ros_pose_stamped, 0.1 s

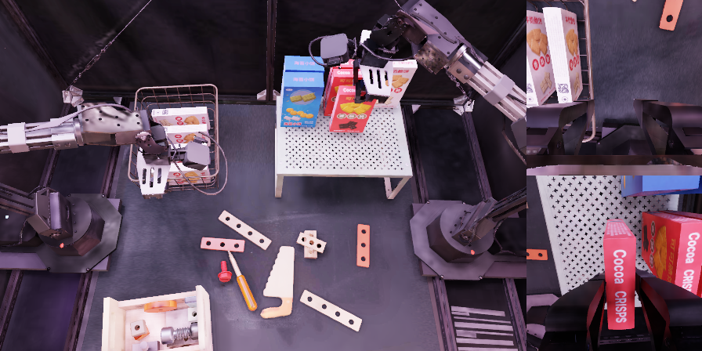R 226 -187 306, 4 16 -99, 100 -1 4, 20. L 76 242 170, 0 2 -100, -100 -9 0, 40. Camera -293 8 957, 44 0 -90, 2 -100 1
right_pose: {position: {x: 0.2260, y: -0.1869, z: 0.3056}, orientation: {x: -0.707, y: -0.702, z: -0.071, w: 0.044}}
right_gripper: {position: 0.0196}
left_pose: {position: {x: 0.0758, y: 0.2422, z: 0.1695}, orientation: {x: -0.739, y: 0.673, z: 0.006, w: 0.006}}
left_gripper: {position: 0.0404}

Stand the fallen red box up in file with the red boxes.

right_pose: {position: {x: 0.2325, y: -0.1803, z: 0.3075}, orientation: {x: -0.702, y: -0.706, z: -0.065, w: 0.064}}
right_gripper: {position: 0.0083}
left_pose: {position: {x: 0.0757, y: 0.2422, z: 0.1694}, orientation: {x: -0.739, y: 0.674, z: 0.005, w: 0.006}}
